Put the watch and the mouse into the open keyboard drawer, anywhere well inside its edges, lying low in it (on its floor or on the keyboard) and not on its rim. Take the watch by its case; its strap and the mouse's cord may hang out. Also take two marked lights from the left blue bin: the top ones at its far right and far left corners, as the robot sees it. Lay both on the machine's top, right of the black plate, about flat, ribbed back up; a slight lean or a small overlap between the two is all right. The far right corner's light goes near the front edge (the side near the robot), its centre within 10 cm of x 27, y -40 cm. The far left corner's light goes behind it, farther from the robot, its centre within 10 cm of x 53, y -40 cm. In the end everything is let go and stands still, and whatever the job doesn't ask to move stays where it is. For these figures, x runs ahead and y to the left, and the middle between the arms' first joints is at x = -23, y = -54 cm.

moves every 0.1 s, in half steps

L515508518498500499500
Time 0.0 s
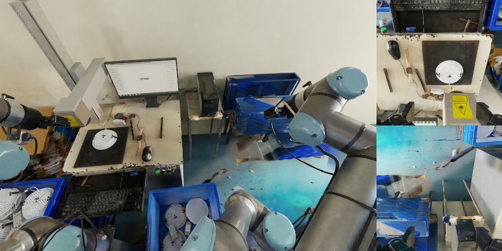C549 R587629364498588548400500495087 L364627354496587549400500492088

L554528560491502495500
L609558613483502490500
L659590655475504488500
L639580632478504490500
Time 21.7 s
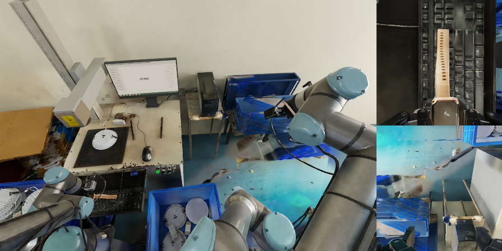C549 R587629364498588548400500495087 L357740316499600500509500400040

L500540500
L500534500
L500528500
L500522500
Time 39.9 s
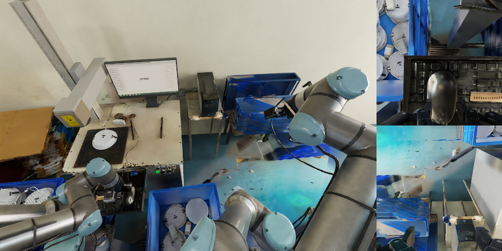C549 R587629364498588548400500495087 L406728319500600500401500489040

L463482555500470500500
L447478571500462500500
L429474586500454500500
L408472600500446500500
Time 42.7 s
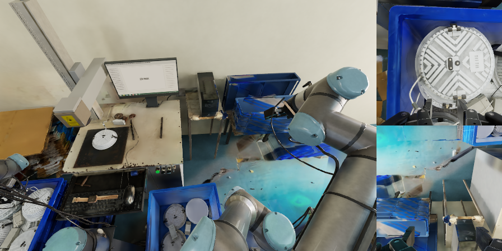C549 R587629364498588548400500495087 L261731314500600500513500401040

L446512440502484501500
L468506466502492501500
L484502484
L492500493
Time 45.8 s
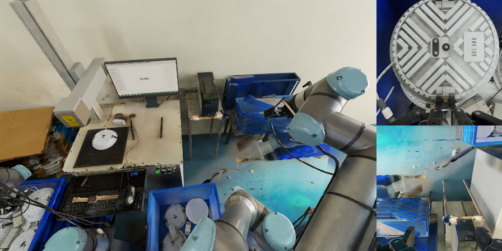C549 R587629364498588548400500495087 L258745307500600500520500402013

L501476498500500500487
L500464500500500500487
L499454502500500500487
L497450501
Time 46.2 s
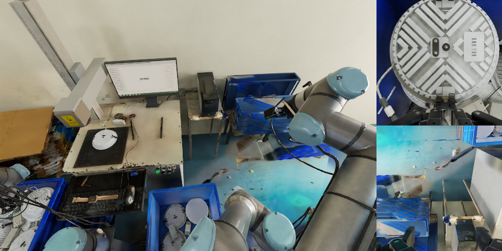C549 R587629364498588548400500495087 L259742307500600500520500402013

L496446503
L497450501
L497450501
L497450501
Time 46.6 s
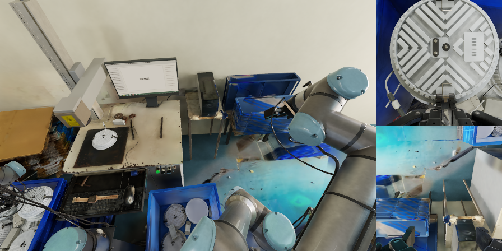C549 R587629364498588548400500495087 L259736307500600500520499402013

L497448501
L496446503
L496446503
L496446503
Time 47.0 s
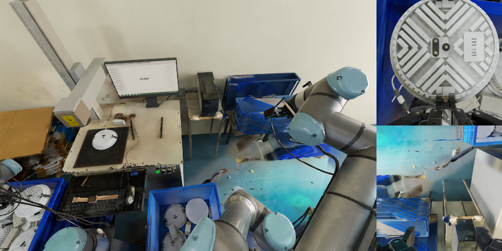C549 R587629364498588548400500495087 L259731307500600500520499402013

L497450501
L497462501
L497472501
L497482501
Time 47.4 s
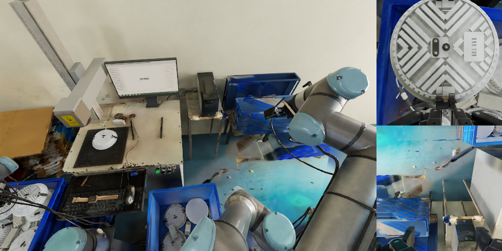C549 R587629364498588548400500495087 L259726307500600500520499402013

L497488501
L497492501
L497494501
L497496501
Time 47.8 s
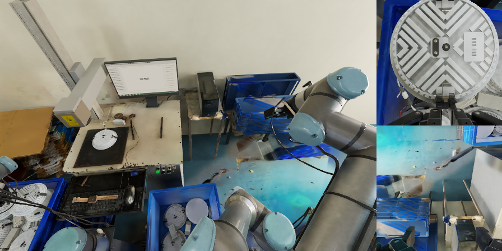C549 R587629364498588548400500495087 L259725307500600500520500402013

hold
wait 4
L507500508500502500490
L526494531500510500490
L561488564500520500490
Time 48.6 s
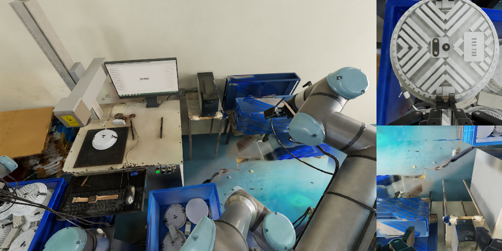C549 R587629364498588548400500495087 L259725308500600500519500402013

L602480600500532500490
L647474630500544500490
L691470650500556500490
L660476619500546500490
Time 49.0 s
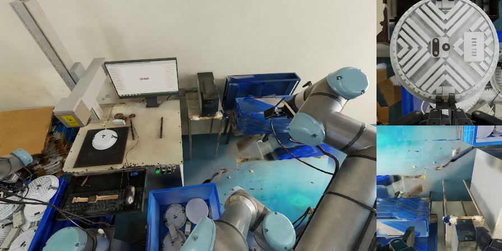C549 R587629364498588548400500495087 L274722323500600500502500400013

L689476621500554500490
L718476614500560500490
L680482588500550500490
L710482583500558500490
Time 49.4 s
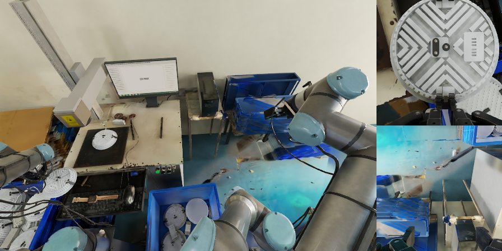C549 R587629364498588548400500495087 L297719337500600500480500402013

L733484570498564499490
L761486558498572499490
L711490540498558499490
L715496521500562500490
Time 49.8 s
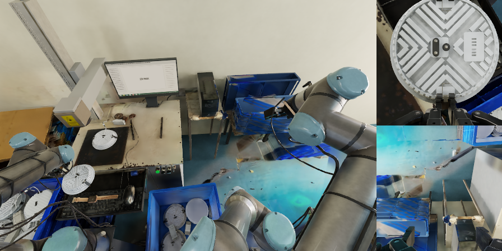C549 R587629364498588548400500495087 L325717345500600500455500411013

L709500502500562500490
L710504489500564500490
L702506475500564500490
L676508467500558500490
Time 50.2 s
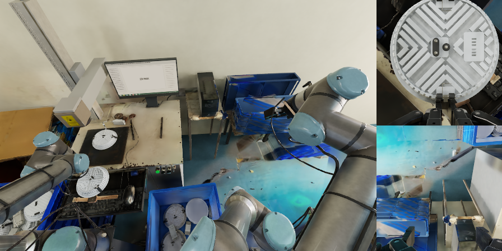C549 R587629364498588548400500495087 L349716345500600501433500426013

L643510465500550500490
L603510471498536499490
L565508477498524499490
L537506486498514499490
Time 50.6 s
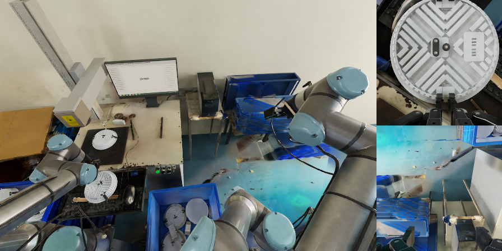C549 R587629364498588548400500495087 L363717341500600501422500438013

L519504490500508500490
L510502494
L505502496
hold
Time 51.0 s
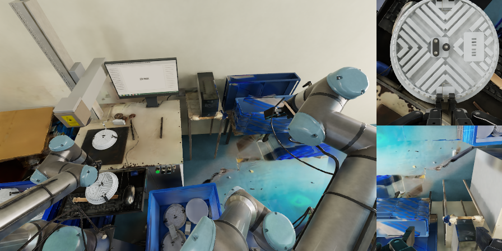C549 R587629364498588548400500495087 L365717341500600501420501440013

hold
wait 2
L507498513
L527490550500504500490
L559480604500512500490
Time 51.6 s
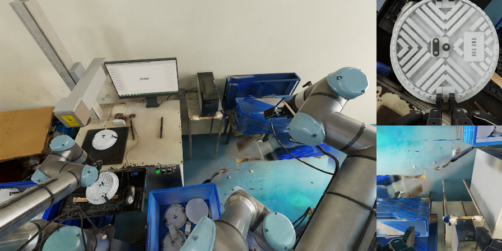C549 R587629364498588548400500495087 L366717342500600501419500441013

L603472665500520500490
L652474717500528500490
L633480681498524499490
L670492704500528500490
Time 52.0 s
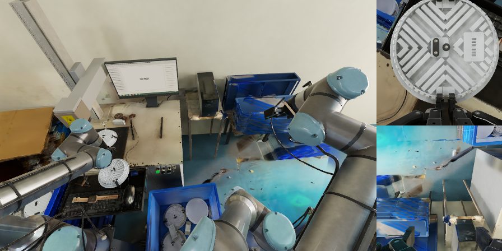C549 R587629364498588548400500495087 L380714364500600501414500449013

L707508716500532500490
L674512672500526500490
L709526680500528500490
L656524628499520502490
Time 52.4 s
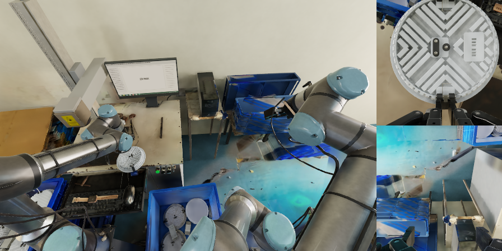C549 R587629364498588548400500495087 L402715386500600501409500460013

L683538632499524502490
L697548628499524502490
L698554617500524500490
L670550594500520500490
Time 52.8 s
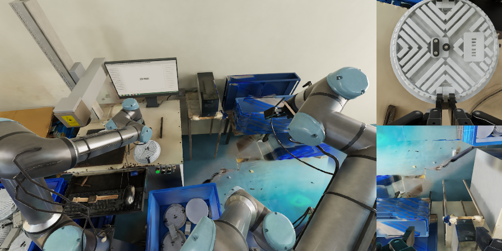C549 R587629364498588548400500495087 L424720401500600500405500469013

L619538562498514499490
L572524535498508499490
L538514519
L518508508
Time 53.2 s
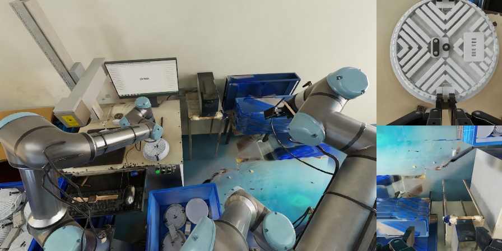C549 R587629364498588548400500495087 L436723407500600500404500473013

L509504505
L505502503
hold
hold
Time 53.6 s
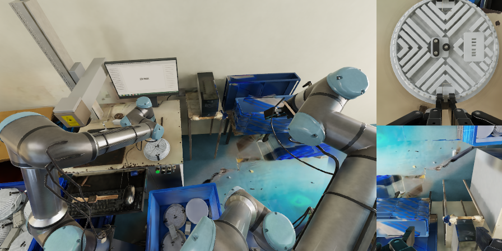C549 R587629364498588548400500495087 L437724408500600500404500473013

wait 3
L498512499
L498524499
L498536499
L498540499
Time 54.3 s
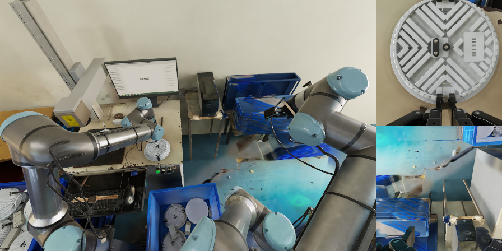C549 R587629364498588548400500495087 L437726408500600500404500473013

L498538499
L498534499
L498526499
L498520499
